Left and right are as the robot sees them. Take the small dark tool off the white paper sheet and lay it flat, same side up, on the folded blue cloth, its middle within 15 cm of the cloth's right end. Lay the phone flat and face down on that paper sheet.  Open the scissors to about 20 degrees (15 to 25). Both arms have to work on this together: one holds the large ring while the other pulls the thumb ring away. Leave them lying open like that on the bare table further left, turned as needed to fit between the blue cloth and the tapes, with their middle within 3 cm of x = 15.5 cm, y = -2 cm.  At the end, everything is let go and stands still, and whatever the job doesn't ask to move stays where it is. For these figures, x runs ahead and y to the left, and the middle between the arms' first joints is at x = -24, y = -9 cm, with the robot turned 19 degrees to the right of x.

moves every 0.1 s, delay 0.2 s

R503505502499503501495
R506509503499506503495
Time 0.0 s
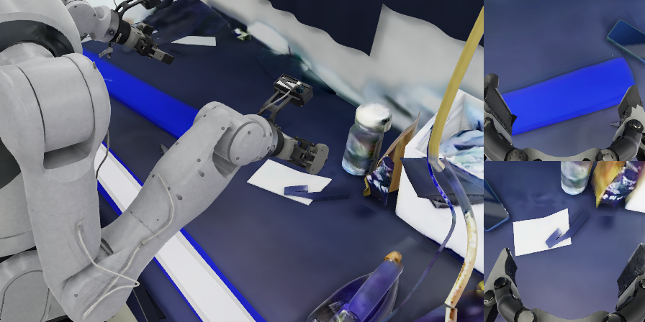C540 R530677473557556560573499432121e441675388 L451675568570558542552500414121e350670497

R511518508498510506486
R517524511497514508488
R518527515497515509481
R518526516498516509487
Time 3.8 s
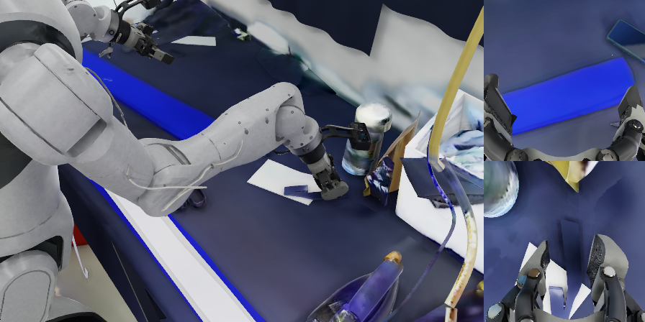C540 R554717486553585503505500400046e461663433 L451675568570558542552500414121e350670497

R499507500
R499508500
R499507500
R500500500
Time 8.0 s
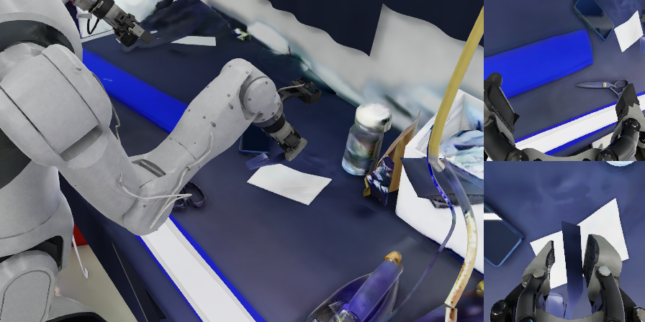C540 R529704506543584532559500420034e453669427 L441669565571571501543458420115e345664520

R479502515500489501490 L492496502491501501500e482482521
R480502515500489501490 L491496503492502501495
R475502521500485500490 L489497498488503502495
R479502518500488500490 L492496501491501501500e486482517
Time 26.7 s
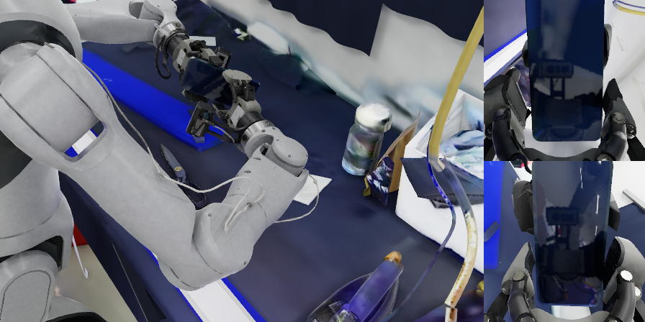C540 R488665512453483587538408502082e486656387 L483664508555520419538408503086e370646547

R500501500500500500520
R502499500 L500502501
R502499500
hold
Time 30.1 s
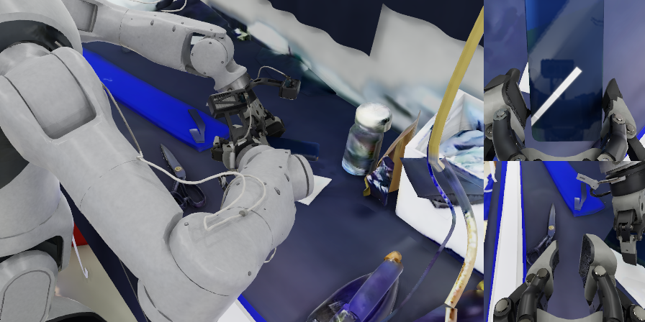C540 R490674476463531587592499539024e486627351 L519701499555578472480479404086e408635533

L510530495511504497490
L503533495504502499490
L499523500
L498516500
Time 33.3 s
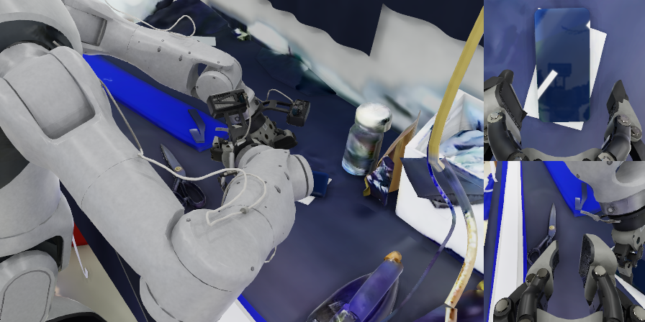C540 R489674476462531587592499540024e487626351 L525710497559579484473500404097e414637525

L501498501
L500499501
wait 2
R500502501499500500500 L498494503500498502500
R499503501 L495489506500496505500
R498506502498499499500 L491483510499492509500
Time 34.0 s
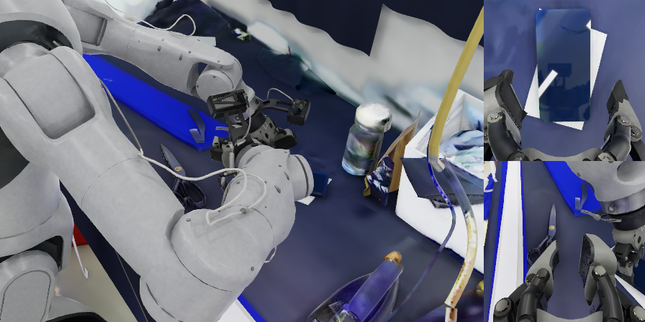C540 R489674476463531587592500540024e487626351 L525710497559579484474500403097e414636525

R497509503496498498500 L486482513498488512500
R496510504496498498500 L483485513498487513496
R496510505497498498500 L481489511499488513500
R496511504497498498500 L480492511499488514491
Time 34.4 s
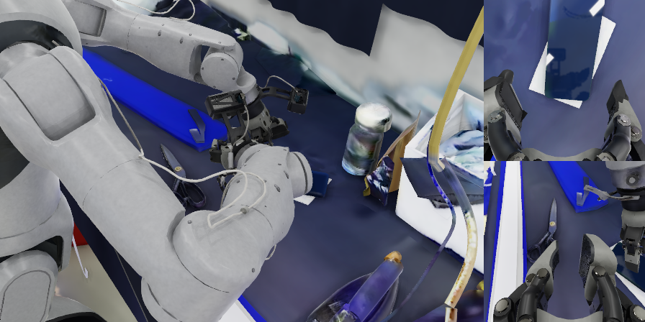C540 R489676477462535586591499541024e487628352 L519705502548587490488495401097e414633528

R497510504497498499500 L480493511499487514493
R497510504496498499500 L481493511499487514490
R497510504496498498500 L481493510499487514494
R496509504497498498500 L481493511499487513491
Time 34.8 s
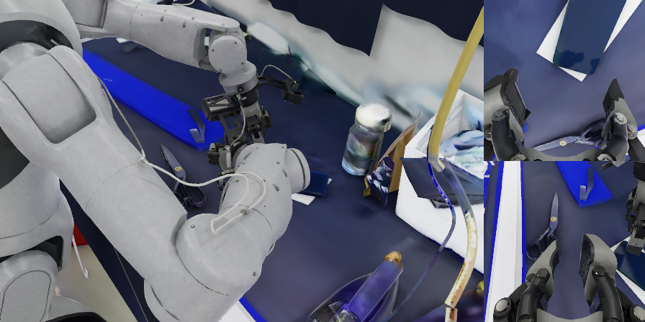C540 R487680478461540583590499543024e487631354 L510702507530595496508493401088e416629528

R496510504497498498500 L480494511499487513493
R496511504497498498500 L480494511498487514490
R497510504497499498500e504503506 L480494511498487514493
R497510503496499498500e504502506 L479494511499486513490
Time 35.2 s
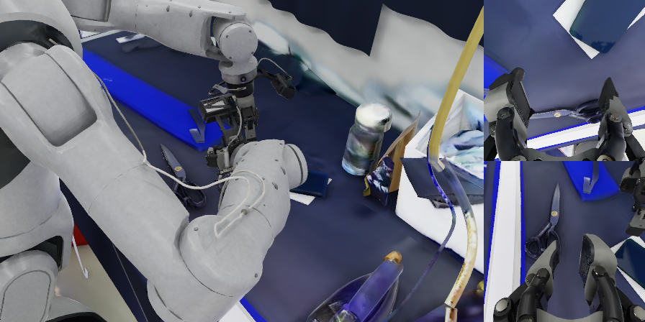C540 R486684479460545580589499546024e488634357 L501700511510599498528495404077e418626528

R497510503496498498500 L478495511499485512493
R496509504497498498500 L477497511499485511490
R496510504497498498500 L475498512499484511494e499485511
R497511504496498498500 L473499513500483510491e494485518
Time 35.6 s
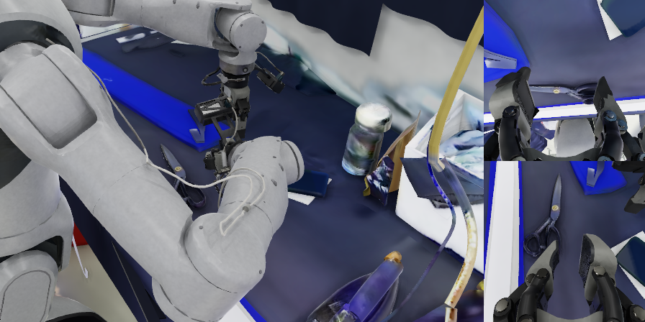C540 R485688481460550577588499547024e489635359 L492697514492600495548499412066e420622528

R497510504496498498500 L473500516502482508493
R496510504497498499500 L471502511500482505490
R496510504497498499500 L470503511499483505493
R498507503e504500505 L481503505500490502500
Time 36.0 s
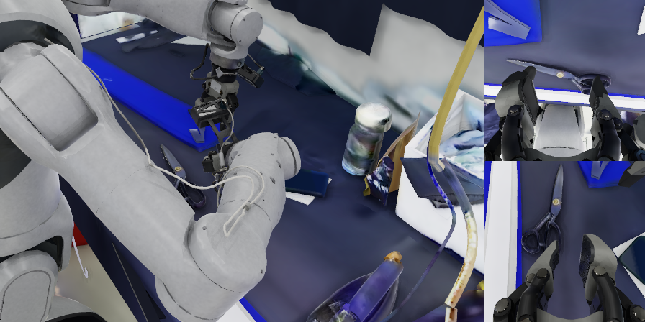C540 R484692482459555573587499549024e489637362 L482697518482598490569506428055e417617533

R498506503498499498500e505499505 L481504506504487498494e502427512
R498508503497499498500 L473504509506481498495e496422514
R497510503496498498500 L460509515507473497493e484428521
R496510504497498498500 L450512520507467497495e470442530
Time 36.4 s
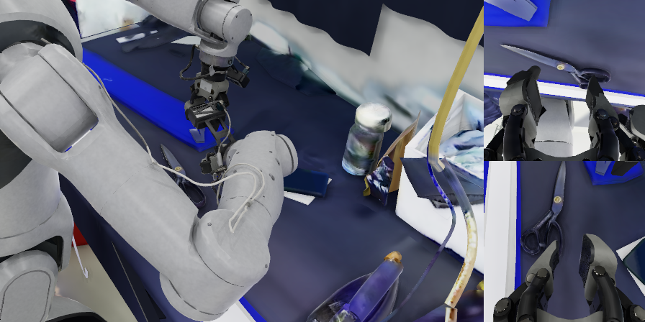C540 R482695483459558570586499551024e490638364 L477697516482597483577503436047e414610540

R497510504497498498500 L444515520508464495494e458456537
R497511503496498498500 L439517519508462494500e451467539
R497510504496498498500 L437517515508463493495e450474536
R496510504497498498500 L437516510507465493500e452480531
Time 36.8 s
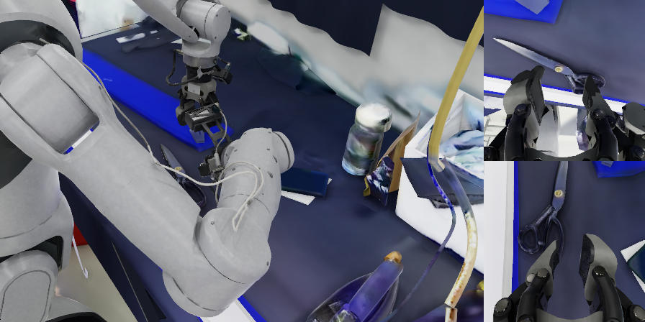C540 R481699484459563566585499553024e491640367 L472699517494598483588497453040e409597546

R496510504497498498500 L441515507507468492495e455489527
R496511504496498498500 L447514504506473492500e459499522
R496509504497498498500e505500510 L460511498504482494495
R496507504497499499500e505499508 L475508496503487494500
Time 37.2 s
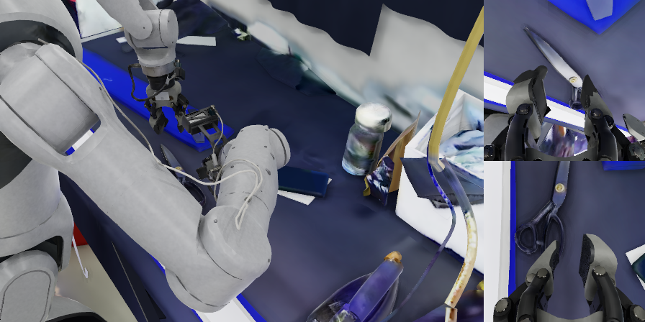C540 R480703485460567562584499555024e491642370 L455705521513599492599486490035e394592556

R498506502 L480508496502490496500
R500504502 L486506498500495498500
R499504501499499499500 L489505499500496498500
R499504501 L491505500501495497500
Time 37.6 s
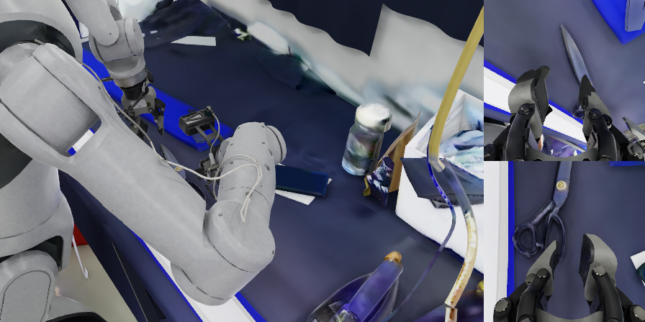C540 R479705486460570559583500556024e492643373 L446707520522598500597478507031e386594560

R499504502499499499500 L489505498501495498500
R499504501 L490505499501495498500
R499503501498499499500 L491504499501495498500
R499504501e504497505 L490505499501496498500
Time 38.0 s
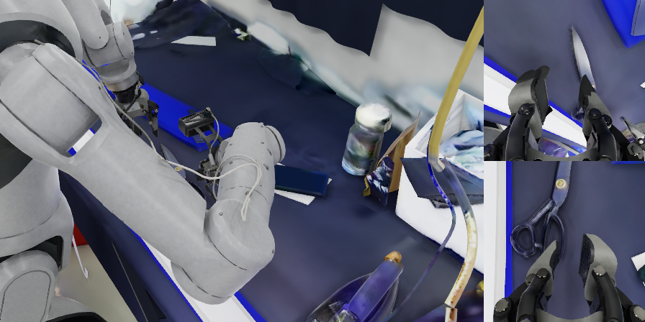C540 R479707487460571559582500557024e492643374 L444708520526597502596474514031e384596561

R498503502 L491504499501496498500
R500502500 L493503499
R501501500 L496502499
L498501500
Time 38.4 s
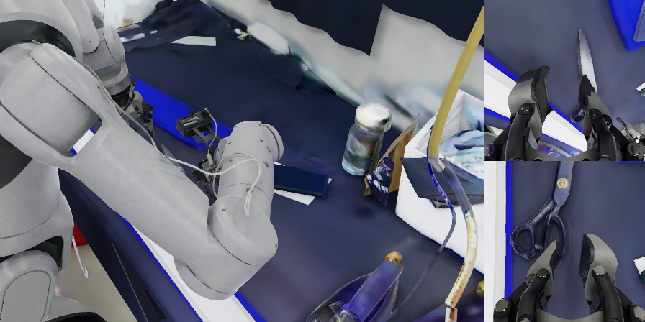C540 R478708487460572557582500557024e493643375 L441709520529596505594471519031e382598562

L499501500
L499501500
L499501500
L499501500
hold
R499504500
R497508501
R495515501500502500500
R495518502
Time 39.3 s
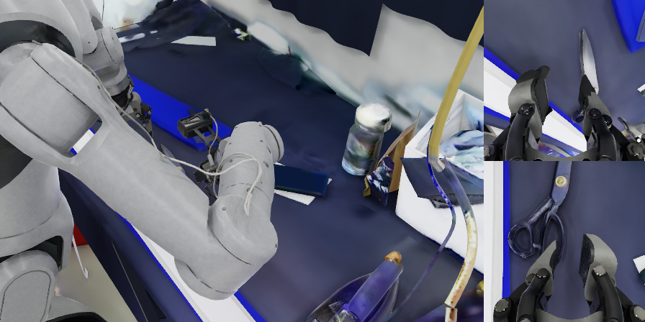C540 R479709487461572557582500557024e493643375 L441710520529596506594471519031e382598562

R495514500
R497511500
R499510500
R499509500
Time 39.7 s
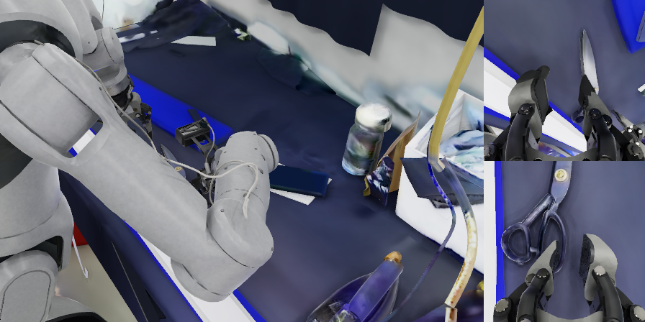C540 R477714488462572558583499556024e492645376 L441710520529596506594471519031e382598562

R498506500
R498505500
R498503500500500501476
R499501500500500501476
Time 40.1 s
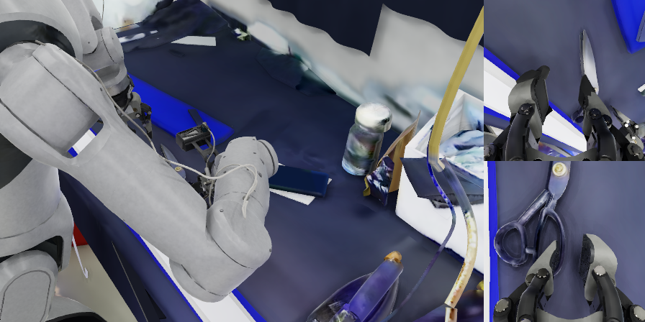C540 R478717488462572558583499556024e491646377 L441710520529596506594471519031e382598562

R499501500500500500487
R499501500500500500495
R499500499500500500495
R499500499500500500495
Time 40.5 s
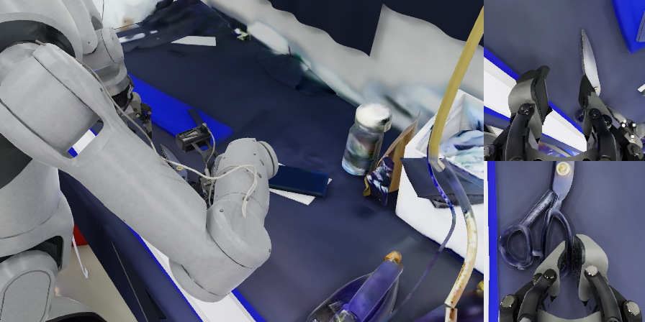C540 R477718488462572558583500556005e491647377 L441710520529596506594471519031e382598562

R499496500
R500491499
R500491500
R502493502
R501495502
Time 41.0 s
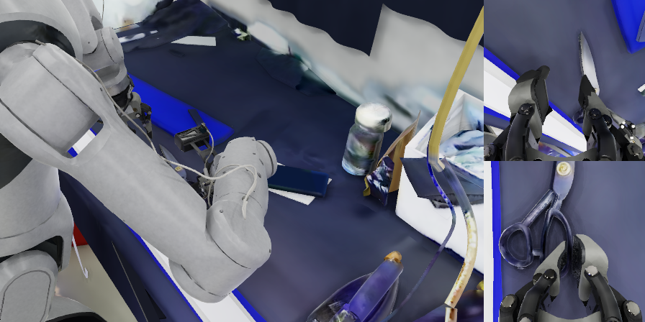C540 R477717487461573557583500556005e491646376 L441710520529596506594471519031e382598562

R501496502
R501496502
R501497502
R501497502
R501498501
hold
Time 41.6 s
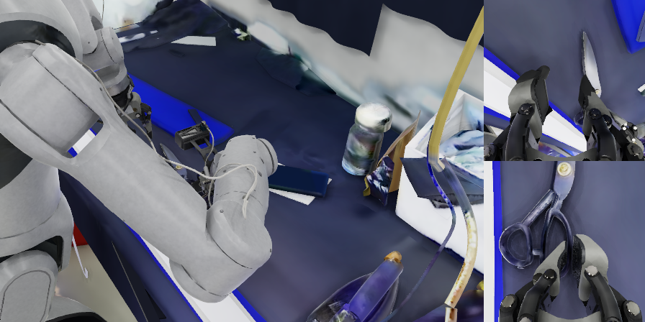C540 R477716487462572557583500556005e492646376 L440710520529596506594471519031e382598562

hold
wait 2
R496500507500498500495 L500501500
R493500514500496500495 L500501499
R486501524500492500495 L501501498
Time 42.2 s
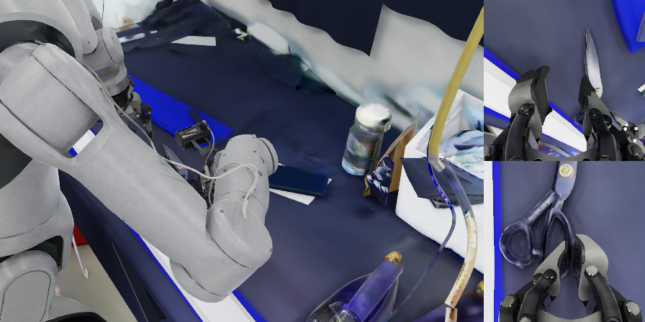C540 R477716488462572557583500556005e492646377 L440710520529596506594471519031e382598562

R483501531500489500495 L501502498
R485500528500491500495 L501502498
R486500529500492500495 L502501498
R484501531499490500495 L503501498500499500500
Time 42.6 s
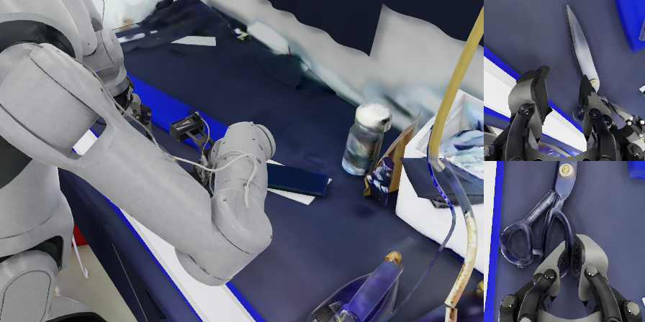C540 R472716496455572553576500565005e492649387 L440710519529596506594471519031e382598562

R485500529500491500495e505497539 L503501498
R484500530500491500495e505493541 L502501498
R485501531500490499495 L502502497
R485499529500491500495 L502502498
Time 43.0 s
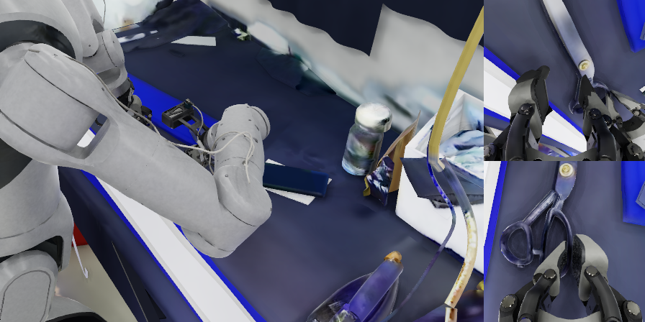C540 R467716507449572547568500573005e493650401 L441711518528596506594471520031e383599561

R484499528500491500495 L502501498500499500500
R486501527500491500495e497487542 L502501498
R486500526500492500495e497484541 L502501497
R492501517500494499495 L502501498
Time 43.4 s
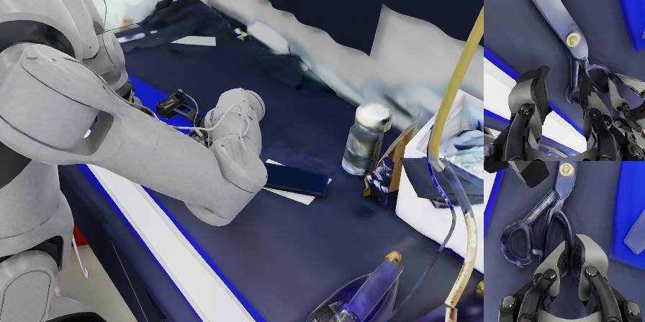C540 R461716518443572540558500581005e492649416 L441712518528596506594471520031e384600561

R494502514500496499495 L502501499
R493503512e497489521 L502501499500499500500
R493502512500498500495e499486520 L502501498
R496502508499497499495 L502500498
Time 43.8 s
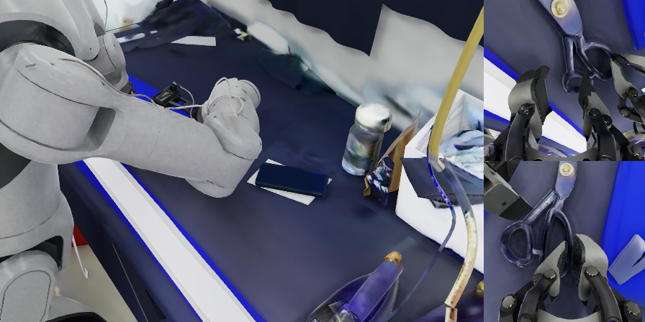C540 R458716525441572536552500585005e490645427 L441712517528596506593471521031e385600561

R498502506
R497502506 L502500499
R497503506e499490512 L502501498
R496503506e499488513 L501501498500499500500
